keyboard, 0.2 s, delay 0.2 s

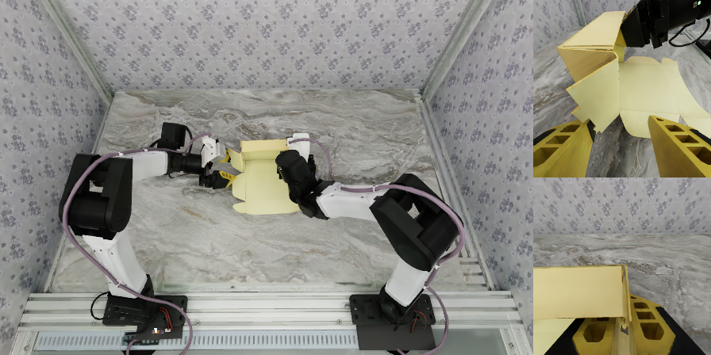R 70 745 514, -3 41 91, 100 1 3, 5. L -107 770 479, 91 41 11, 13 -2 -99, 58. Camera 855, -1 86 50, 100 1 0

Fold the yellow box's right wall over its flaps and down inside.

R> x5 L> d2 s5 q1
